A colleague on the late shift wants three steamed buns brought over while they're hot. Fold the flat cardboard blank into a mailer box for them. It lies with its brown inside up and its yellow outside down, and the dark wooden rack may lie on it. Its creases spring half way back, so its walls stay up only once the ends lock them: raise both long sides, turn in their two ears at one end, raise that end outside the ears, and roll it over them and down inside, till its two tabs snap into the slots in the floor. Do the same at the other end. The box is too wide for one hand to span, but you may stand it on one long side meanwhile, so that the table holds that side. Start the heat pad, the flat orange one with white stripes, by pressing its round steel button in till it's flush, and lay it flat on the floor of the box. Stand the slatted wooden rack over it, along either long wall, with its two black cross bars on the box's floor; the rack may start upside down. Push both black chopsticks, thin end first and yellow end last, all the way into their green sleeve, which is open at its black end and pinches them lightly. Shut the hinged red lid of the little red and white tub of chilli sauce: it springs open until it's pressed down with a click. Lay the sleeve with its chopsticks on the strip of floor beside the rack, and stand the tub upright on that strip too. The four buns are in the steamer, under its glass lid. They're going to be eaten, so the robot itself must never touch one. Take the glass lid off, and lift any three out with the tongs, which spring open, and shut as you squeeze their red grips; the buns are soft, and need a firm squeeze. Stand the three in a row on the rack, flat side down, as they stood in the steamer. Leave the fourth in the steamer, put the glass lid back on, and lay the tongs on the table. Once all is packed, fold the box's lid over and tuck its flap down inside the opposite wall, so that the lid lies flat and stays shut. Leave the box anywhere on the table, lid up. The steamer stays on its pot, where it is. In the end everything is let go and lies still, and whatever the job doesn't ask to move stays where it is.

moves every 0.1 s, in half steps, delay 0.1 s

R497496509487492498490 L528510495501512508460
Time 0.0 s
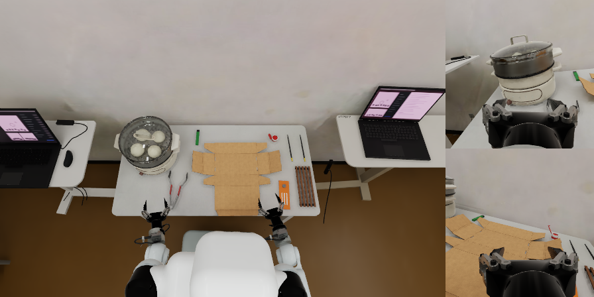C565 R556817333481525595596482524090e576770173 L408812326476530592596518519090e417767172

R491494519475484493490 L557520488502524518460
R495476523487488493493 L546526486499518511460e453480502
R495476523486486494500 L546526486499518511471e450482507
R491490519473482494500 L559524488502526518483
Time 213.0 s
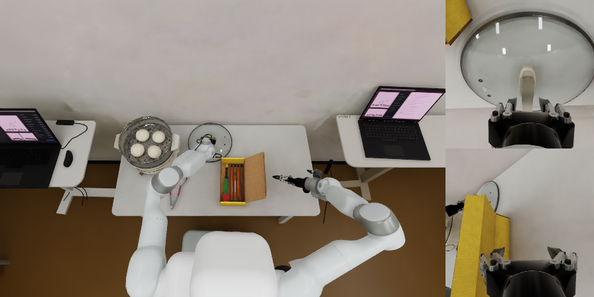C565 R573826357443571541577564497089e621697274 L477844432506576565400500508049e433737321

hold
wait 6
L497466471
L496432442
L504432446
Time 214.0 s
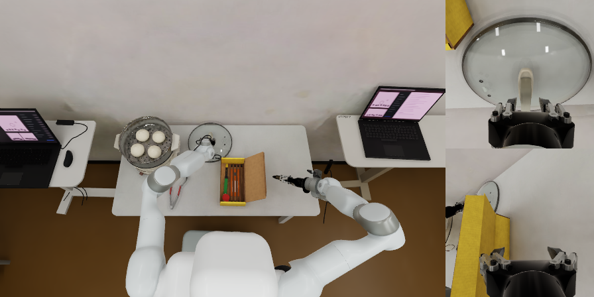C565 R573826357443571541577564497089e621697274 L475840429504576565400499507049e429734321

L517456455
L511482474497468470500
L502492493496430440500
L501502497495420430500
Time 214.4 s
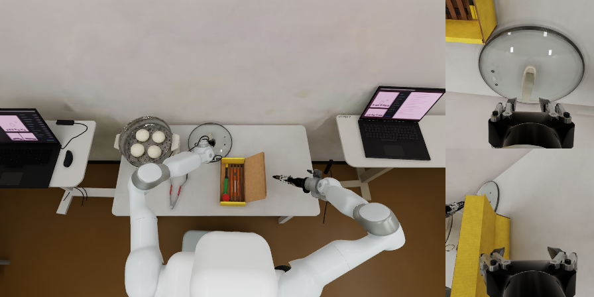C565 R573826357443571541577564497089e621697274 L476831422506576565402516490049e419728321

L501504497493420431500
L496502501493418433500
L496502501493418433500
L498504501493420431500
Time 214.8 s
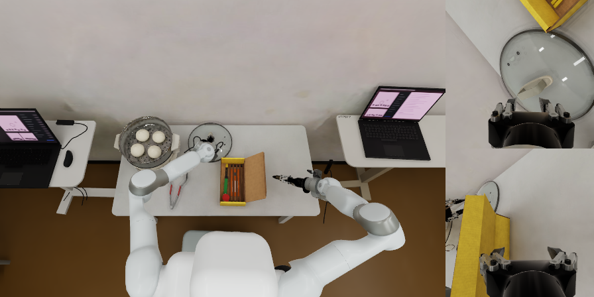C565 R573826357443571541577564497089e621697274 L476831423505576565444556439049e415740316

L494502502495418430500
L494502502495416430500
L485514492491416432500
L497508497494450460500
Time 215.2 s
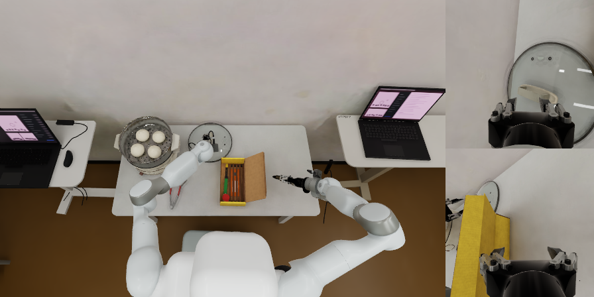C565 R573826357443571541577564497089e621697274 L475829424506575566514565425049e416757308

L479510459501464462529e577660373
L442516428507472462529e507632357
L459512435509488474519e478578396
L491472452517498480505
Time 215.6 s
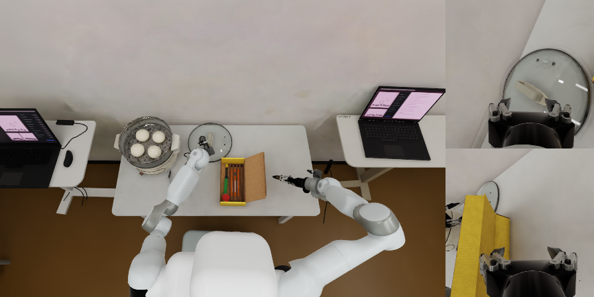C565 R573826357443571541577564497089e621697274 L472830416510571570541561432076e424784286

L493462445520500477500
L485482446513500481500
L486480448513500481500
L488470441516498478500
